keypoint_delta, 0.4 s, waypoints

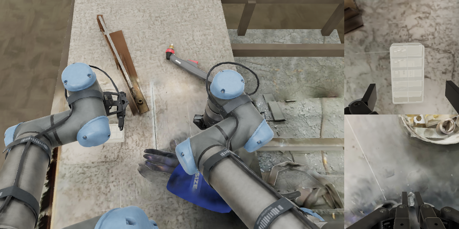R 134 861 342, 0 100 0, 96 0 -27, 11. L -220 858 361, 0 100 0, 5 0 -100, 87. Camera 944, 0 90 43, 100 -1 0

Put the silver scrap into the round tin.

R533494542511499499488499501 L500500500499500504500500495
